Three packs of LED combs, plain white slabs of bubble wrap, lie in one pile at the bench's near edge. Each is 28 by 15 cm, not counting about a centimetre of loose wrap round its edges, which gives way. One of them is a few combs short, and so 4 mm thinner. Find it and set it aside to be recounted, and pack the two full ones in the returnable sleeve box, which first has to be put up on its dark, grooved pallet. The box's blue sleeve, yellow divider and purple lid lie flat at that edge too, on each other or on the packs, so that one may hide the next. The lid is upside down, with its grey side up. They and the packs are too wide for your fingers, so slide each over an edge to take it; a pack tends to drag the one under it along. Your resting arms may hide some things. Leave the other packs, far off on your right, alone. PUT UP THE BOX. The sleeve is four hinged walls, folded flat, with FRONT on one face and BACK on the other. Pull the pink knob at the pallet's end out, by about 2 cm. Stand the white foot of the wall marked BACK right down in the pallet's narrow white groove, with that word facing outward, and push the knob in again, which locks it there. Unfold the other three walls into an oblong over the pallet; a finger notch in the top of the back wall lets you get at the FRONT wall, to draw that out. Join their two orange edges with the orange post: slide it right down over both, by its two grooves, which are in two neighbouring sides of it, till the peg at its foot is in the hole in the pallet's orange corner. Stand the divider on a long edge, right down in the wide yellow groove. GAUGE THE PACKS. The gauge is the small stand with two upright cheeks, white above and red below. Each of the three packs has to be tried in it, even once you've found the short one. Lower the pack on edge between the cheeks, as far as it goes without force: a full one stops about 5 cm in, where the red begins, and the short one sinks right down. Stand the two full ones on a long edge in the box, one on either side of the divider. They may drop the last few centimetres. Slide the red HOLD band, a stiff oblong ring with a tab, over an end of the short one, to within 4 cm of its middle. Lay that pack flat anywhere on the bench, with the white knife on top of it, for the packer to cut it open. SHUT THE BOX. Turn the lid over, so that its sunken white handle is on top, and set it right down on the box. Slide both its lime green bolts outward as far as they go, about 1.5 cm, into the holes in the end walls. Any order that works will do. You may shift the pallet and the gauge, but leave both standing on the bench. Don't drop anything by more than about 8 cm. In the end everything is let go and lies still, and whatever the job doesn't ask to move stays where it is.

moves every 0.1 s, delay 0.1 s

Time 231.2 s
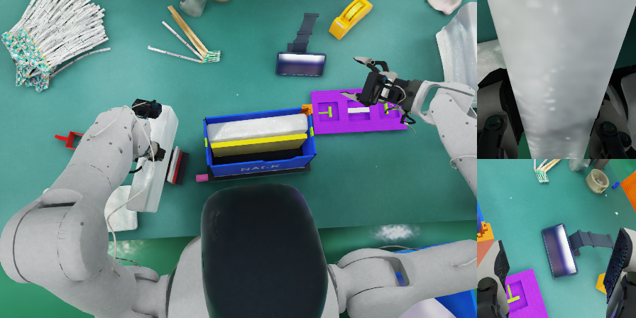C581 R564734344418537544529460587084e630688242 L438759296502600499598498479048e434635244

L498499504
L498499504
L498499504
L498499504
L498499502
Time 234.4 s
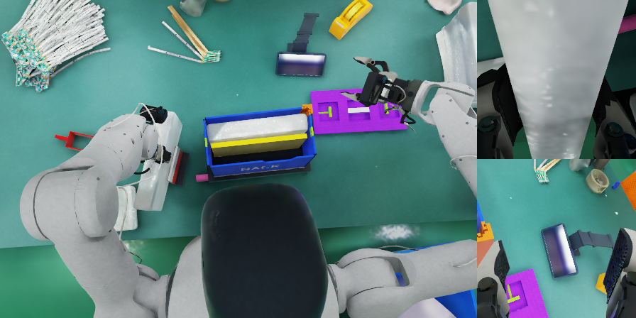C581 R564734344418537544529460587084e630688242 L438777298501600500598499479058e434643257

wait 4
L499496498506500498500
L499492496513500497500
L499494495509499498467
L500499496502499499467
L500501500500500500478
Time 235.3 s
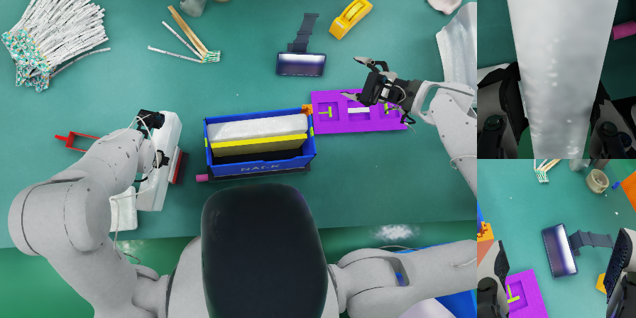C581 R564734344418537544529460587084e630688242 L438775296503599511598499479047e433640253

L499500501500500500479
L499500501500500500479
L499500501500500500479
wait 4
L499492501
L499484501
L500468502
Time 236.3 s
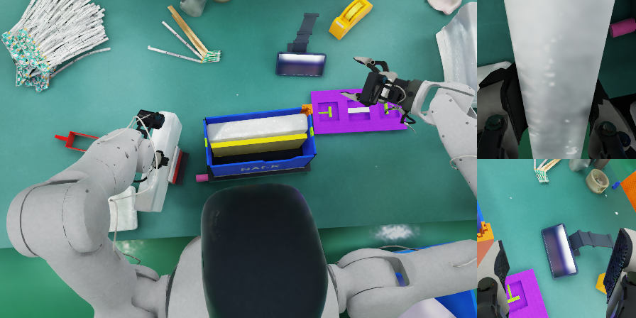C581 R564734344418537544529460587084e630688242 L438772296503599510598499479047e433638250

L502456502
L509453509502502501490
L515455515503505502490
L526457524503510503490
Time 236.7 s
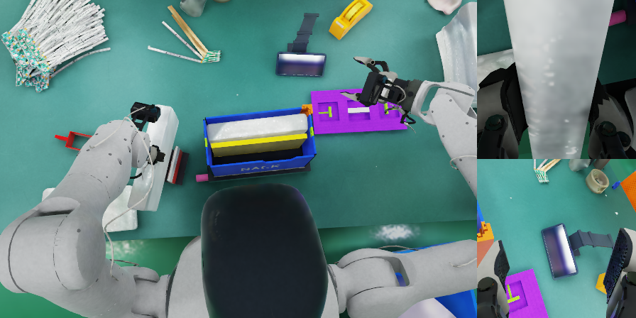C581 R564734344418537544529460587084e630688242 L439756298501599510597501476046e435633240

L531459529503512504490
L537460529504514505490
L539460526503515506490
L544461520502516506490
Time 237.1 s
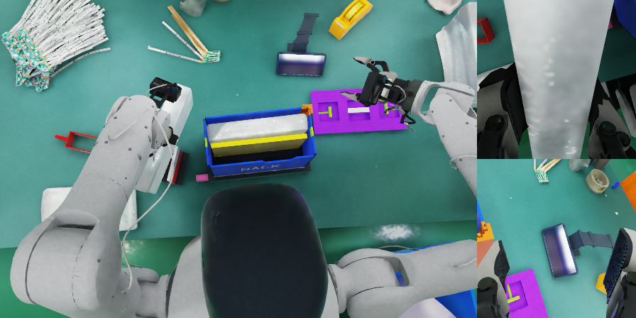C581 R564734344418537544529460587084e630688242 L451740309495599512591509459046e442631237

L546462517502517506490
L543471510500517504490e512501502
L539479505499516502490e507502504
L533487501498513501490
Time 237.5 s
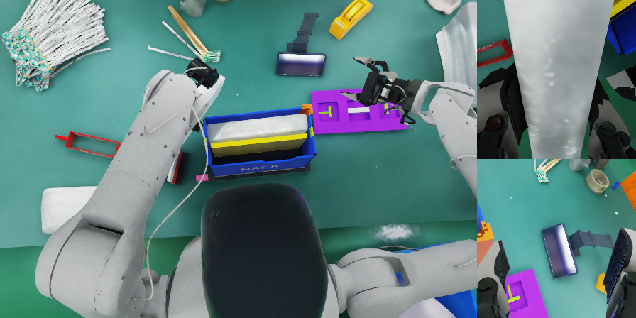C581 R564734344418537544529460587084e630688242 L467728314492599513579514440046e449632237

L533490498498514501490
L536492495496516500490
L528495495497512499490
L527498494497512498490
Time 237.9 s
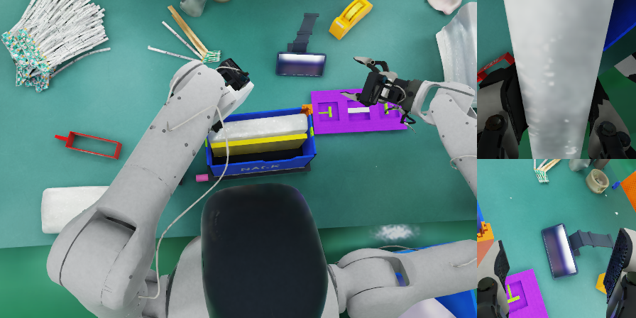C581 R564734344418537544529460587084e630688242 L479724313494599511566512426046e451633240

L532499490495516498490
L538501487494519496490
L537502487495519496490
L536502485496518495490
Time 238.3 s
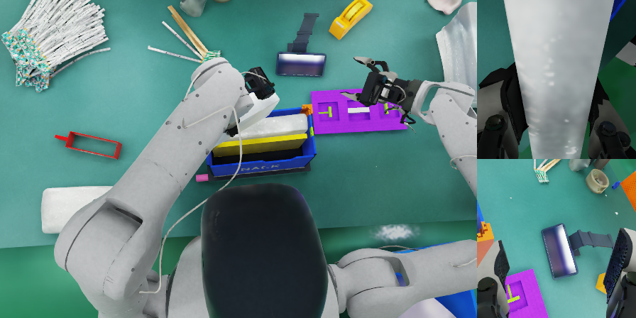C581 R564734344418537544529460587084e630688242 L492725309500600504547504412046e452634243

L535501484496518495490e497505511
L522501490498511496490e496504509
L520499490499509496490
L521499489499511496490
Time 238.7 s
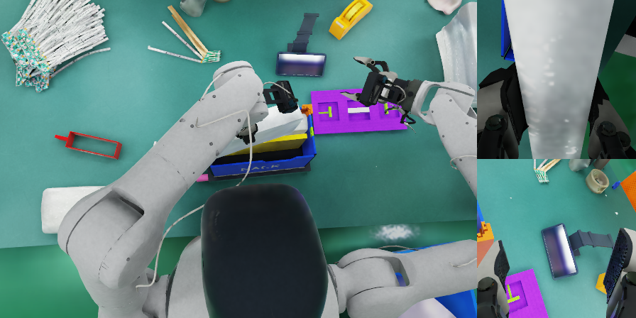C581 R564734344418537544529460587084e630688242 L501725306506600501530500405046e452636246

L524499487499511496490
L517500492500508498490
L513502494500506498490
L511505494500505498490e498502505
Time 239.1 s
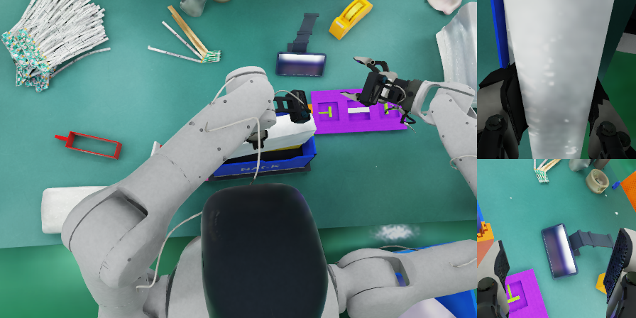C581 R564734344418537544529460587084e630688242 L508725303509600500519499402046e453636247

L510506493500504498490e497502505
L509505493500504498490
L508504494500504499490
L508504494500503499490
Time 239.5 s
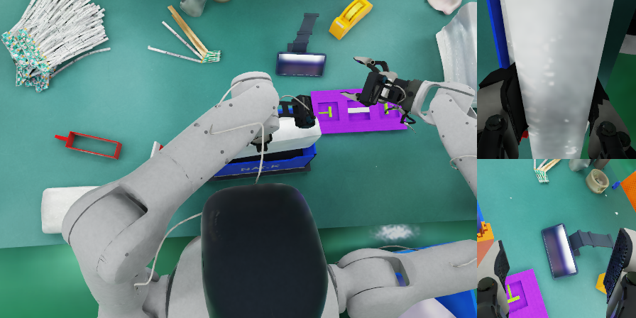C581 R564734344418537544529460587084e630688242 L511727302510599501514500401046e453637248

L509505494500503499490
L507504495500503499490
L505502496e497502505
L503501496e496502504
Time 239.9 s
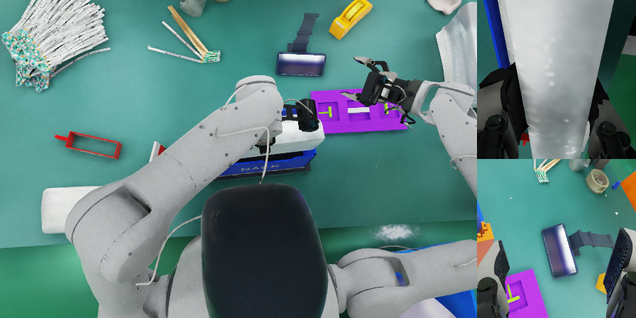C581 R564734344418537544529460587084e630688242 L513728301511599502512500401046e453637248

L502500496
L502500497
L502500497
L502499498
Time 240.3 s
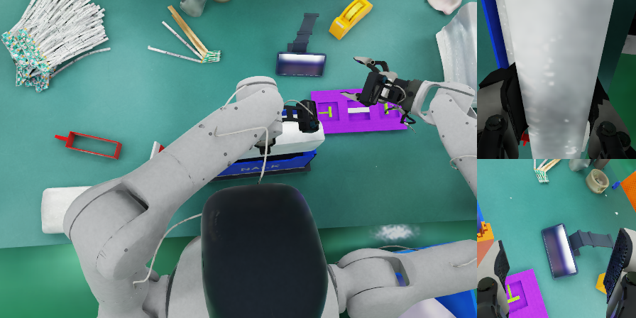C581 R564734344418537544529460587084e630688242 L513729301511599501511500401046e452637249

L501500498
hold
hold
hold
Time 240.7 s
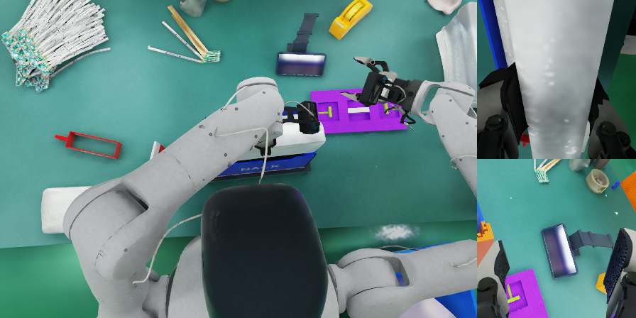C581 R564734344418537544529460587084e630688242 L513729300512599501511500401046e453638249

hold
L500508500
L500517501
L499523500
L498524499
L498525499
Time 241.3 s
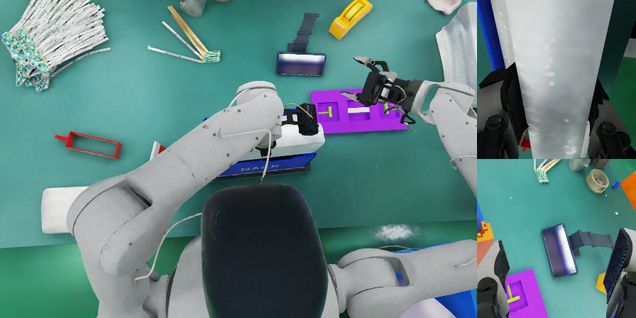C581 R564734344418537544529460587084e630688242 L514735300513599501511500401046e453639251

L498526499
L498531499e501511516
L498536499e501514519
L499537497
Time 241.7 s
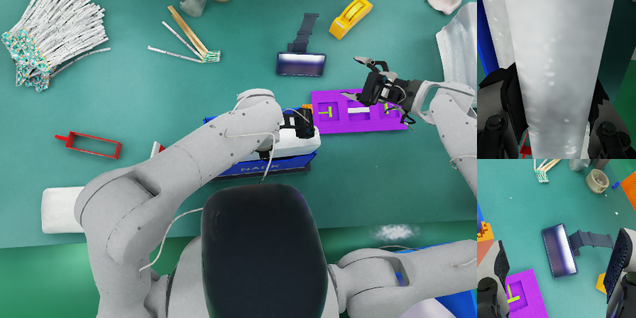C581 R564734344418537544529460587084e630688242 L513747301512599502511501401046e455642255

L499534497
L498524498
L498520499
L499519500e497512514
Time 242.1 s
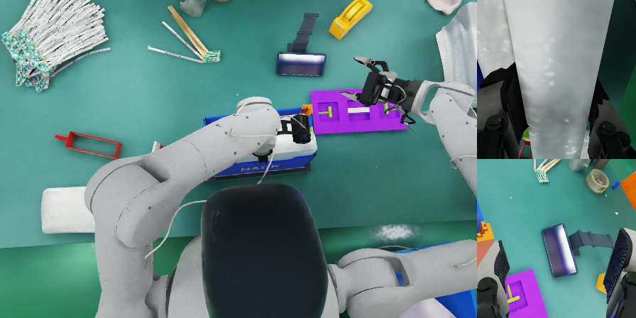C581 R564734344418537544529460587084e630688242 L514757301512599501511500401046e456647260

L498518499e495513515
L500514497
L500509498
L500508499
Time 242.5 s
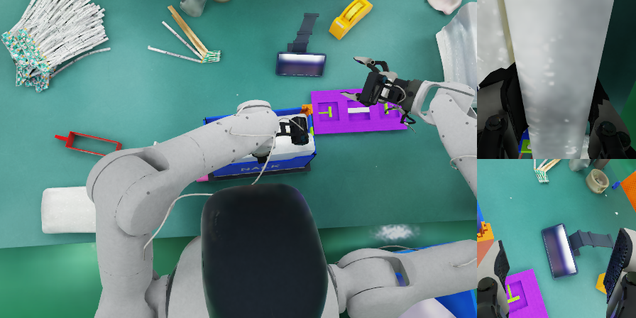C581 R564734344418537544529460587084e630688242 L513762301512599501511500401046e455650264

L499509499
L499510499e496508509
L499510499e495509510
L500509498
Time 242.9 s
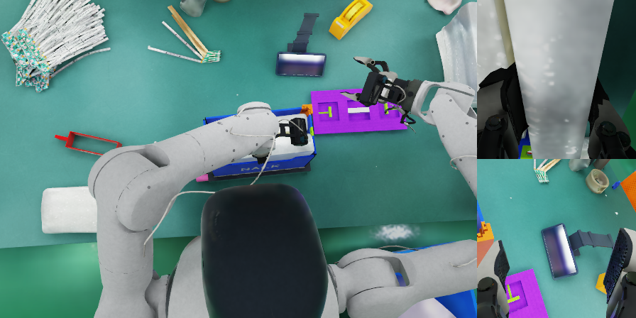C581 R564734344418537544529460587084e630688242 L513765301512599501511500401046e454652265

L500506498
L500503499499500500508
L499502500
L499501500500500500516
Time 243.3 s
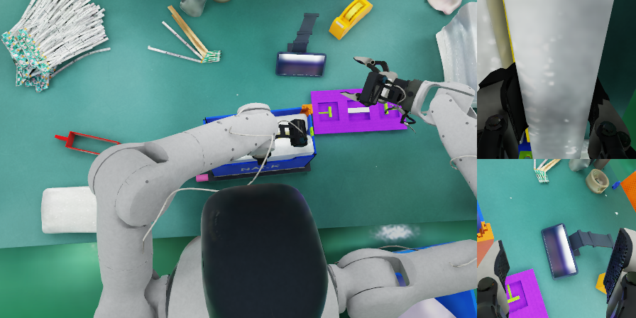C581 R564734344418537544529460587084e630688242 L513766300512599500511499401048e454653267

L499501501500500501515
L499501500500500501510e495504504
Le495504504
L500501498
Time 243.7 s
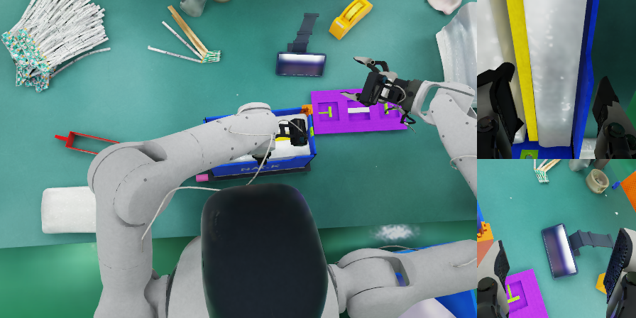C581 R564734344418537544529460587084e630688242 L513766301512599501511499401062e453653267

hold
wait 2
L494481499
L490462499
L480470501502500499507
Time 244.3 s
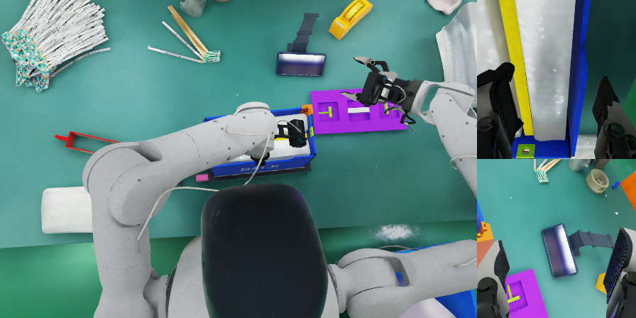C581 R564734344418537544529460587084e630688242 L511759299511599500511498401062e449651266

L469490499502501500507
L461501496
L476499498
L477502499501500500505
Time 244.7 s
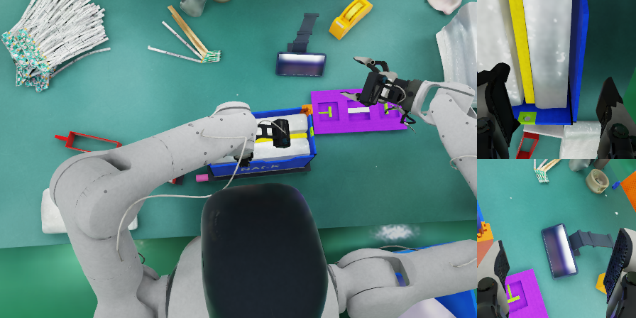C581 R564734344418537544529460587084e630688242 L499757298511599501510500401068e440646261

L470505499501500501505
L462507499
L475504499
L475505498500500500506
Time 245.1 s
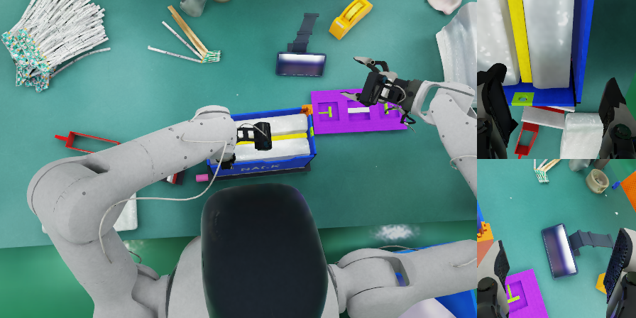C581 R564734344418537544529460587084e630688242 L488760297510600501510501401072e433645259

L470508499500501500506
L464510498
L476507499
L476508498500500501505
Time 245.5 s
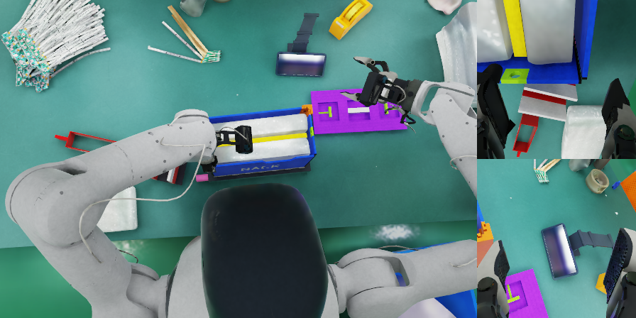C581 R564734344418537544529460587084e630688242 L476763296509600501509500400077e425646258

L471510497499501501505
L465512496
L476508498
L477510496498499501506
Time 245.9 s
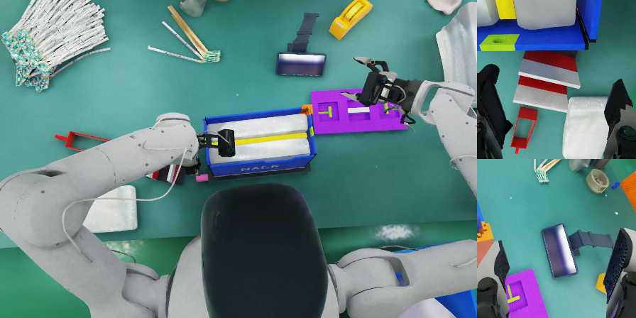C581 R564734344418537544529460587084e630688242 L465767294508600500508500400082e419647257

L472512496498500501506
L466515495
L476511495498500500500
L477511494497500500505
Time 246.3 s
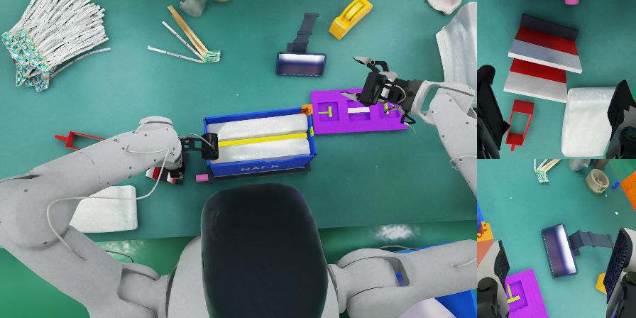C581 R564734344418537544529460587084e630688242 L454772292507600498507497400087e412649255

L472513495498500500505
L466516494498500500500
L478511494
L478511494497500501506
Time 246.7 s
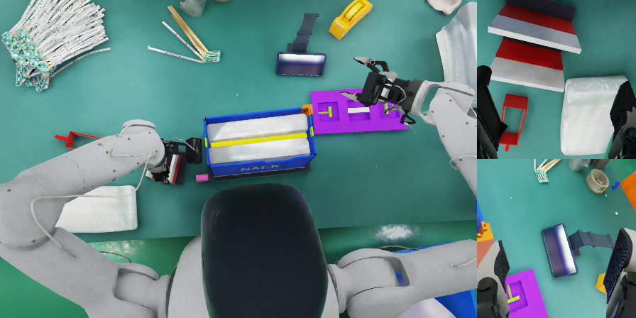C581 R564734344418537544529460587084e630688242 L443777290507600496506495400091e406652254

L472513493497500501506
L466516494497499501500
L477511496
L477510496498500500500
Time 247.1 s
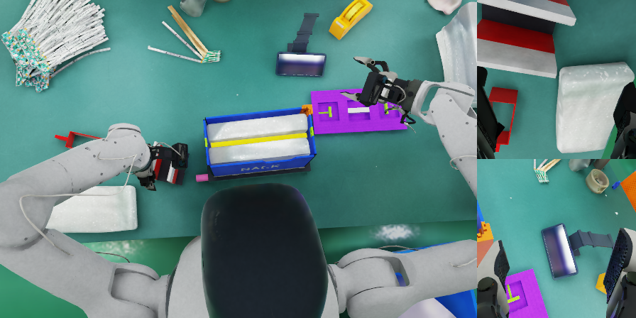C581 R564734344418537544529460587084e630688242 L433782287506599491506491401097e400656252

L471512494497501500500
L465515493497500501500
L476511496
L477510495498499501500
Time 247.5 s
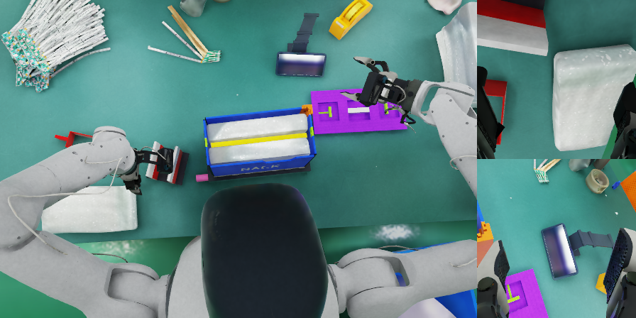C581 R564734344418537544529460587084e630688242 L422786284505599488504488401097e395659250

L471511494497500501500
L465513492496500501500
L476509495
L475509494498499501500
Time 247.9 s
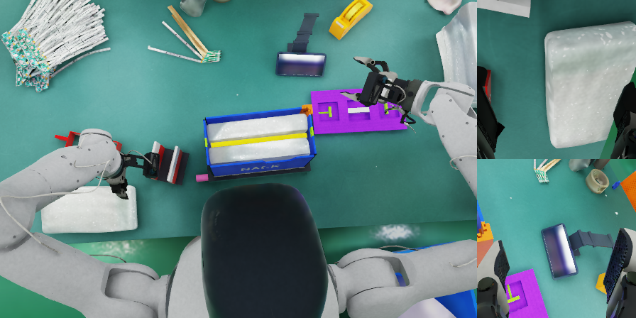C581 R564734344418537544529460587084e630688242 L411790280504599483503483401097e392663249

L470509492497500501500e497505500
L464511491496500502500e498505502
L474507494497500502500
L474507494497500501500
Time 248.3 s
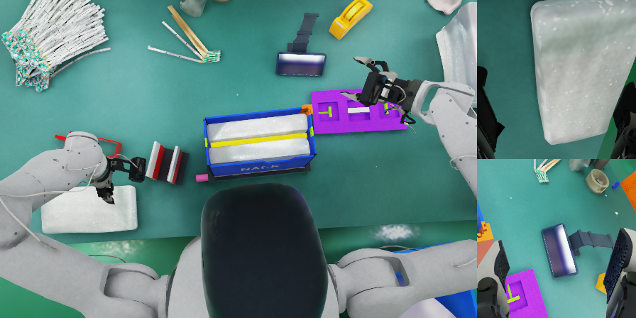C581 R564734344418537544529460587084e630688242 L400793277502598479503479402097e390665248

L469507492496500501500
L465508491496499502500e502503506
L475506494e508498510
L476503494498500502500
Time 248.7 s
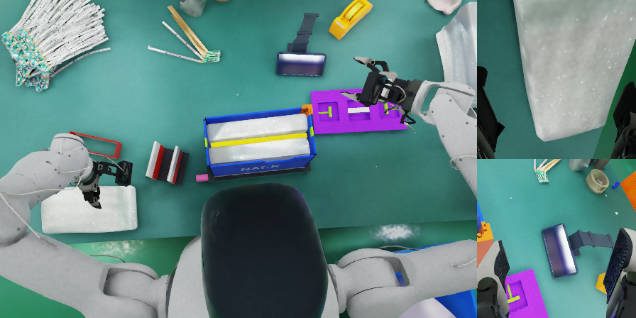C581 R564734344418537544529460587084e630688242 L391796274502597475503475403097e389667249

L478501495497500501500
L480501496e507500509
L484502497499499501500e511498512
L484501496498500502500
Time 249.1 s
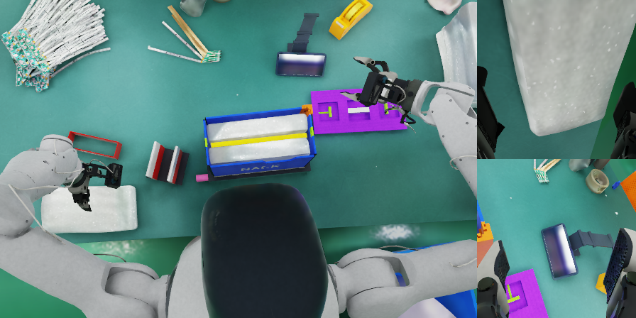C581 R564734344418537544529460587084e630688242 L383796271501596471503471404097e391667251

L488501497
L491501498499500500500e509500509
L492501498e512500512
L489500498498500502500
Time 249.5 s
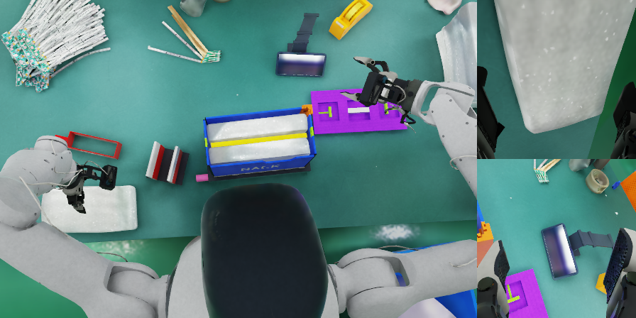C581 R564734344418537544529460587084e630688242 L379797270502595470503470405097e393666254

L490500498
L493500499
L496500500e507500506
L498501500e507500507
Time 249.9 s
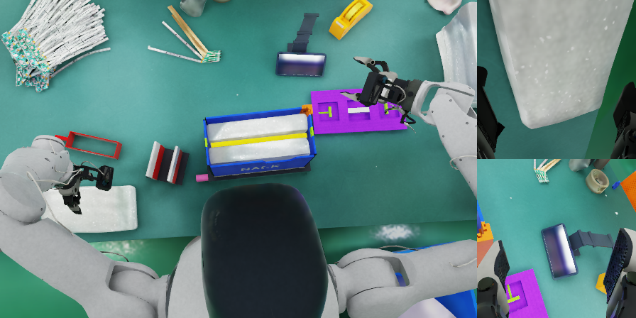C581 R564734344418537544529460587084e630688242 L377797269501595469504469405097e395667256

L497500500
hold
hold
hold
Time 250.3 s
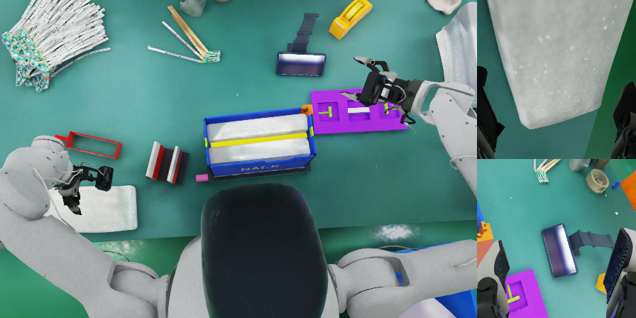C581 R564734344418537544529460587084e630688242 L377797269500595469504469405097e396668258

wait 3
L500515502
L501530504
L502537503
L502525502e505522515
L501517497e505513510
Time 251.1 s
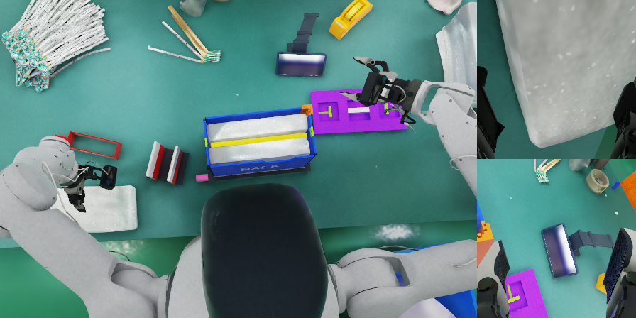C581 R564734344418537544529460587084e630688242 L377808271501595469504469405097e396675262

L500514493
L500510486
L501504483
L501500476
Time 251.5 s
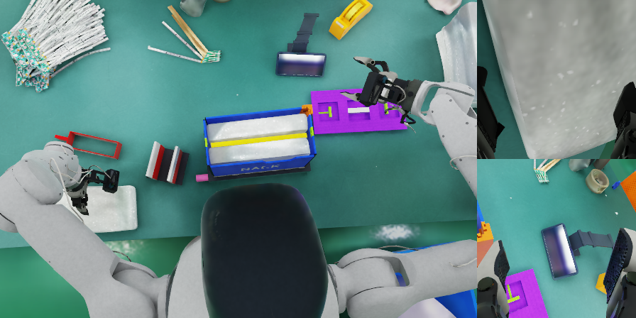C581 R564734344418537544529460587084e630688242 L377812267500595470503470405097e396678263

L501499470
L501500465
L501500464
L501499464
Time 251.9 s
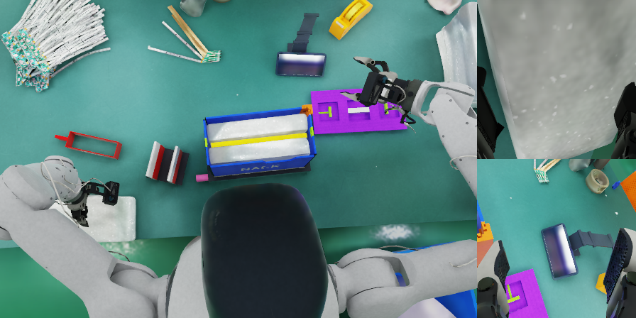C581 R564734344418537544529460587084e630688242 L377812257500595470503470405098e394675260

L501499464
L502477482
L503454499
L503443509503501499500
